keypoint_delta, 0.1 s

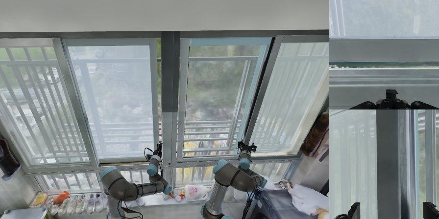R 762 1010 1181, 46 0 89, -89 0 46, 88. L -36 1007 1149, 21 0 98, 1 -100 -1, 0. Camera 1828, 0 49 87, 100 0 0

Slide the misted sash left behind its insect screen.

R503500510500499499500499499 L498500510501495500501504500
